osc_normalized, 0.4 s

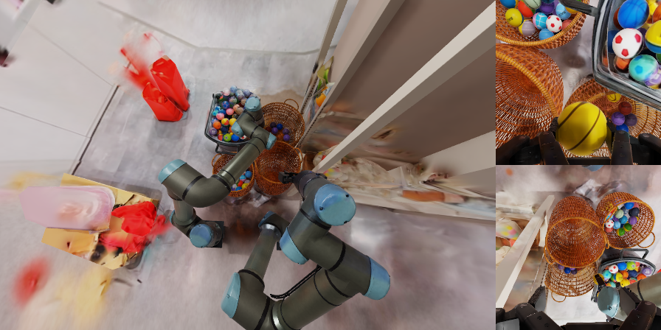R 255 -170 917, 48 1 -88, 0 100 1, 88. L 627 -56 546, 5 -19 -98, 94 35 -2, 53. Camera 68 -2 1553, 32 2 -95, 4 -100 -1

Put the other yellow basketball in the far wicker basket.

[0.000, 0.000, 0.000, 0.000, 0.000, 0.000, -1.00, 0.499, -0.570, -0.532, 0.098, 0.008, 0.455, 0.72]
